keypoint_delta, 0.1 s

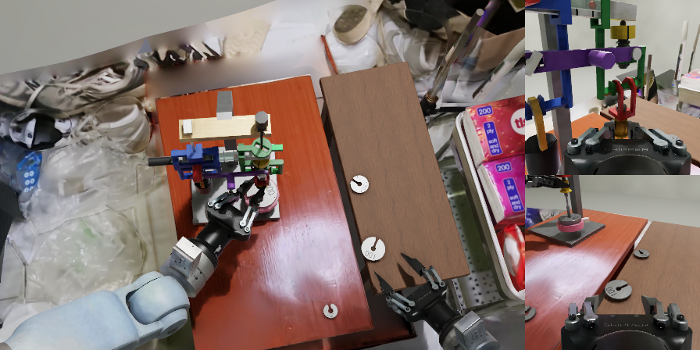R 240 1317 232, -49 50 71, 82 -1 57, 60. L -2 1213 368, 56 26 78, 81 0 -58, 18. Camera 1352, 0 95 30, 100 0 0

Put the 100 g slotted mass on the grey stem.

R496505505504500502496500497 L500500500485500511515500489
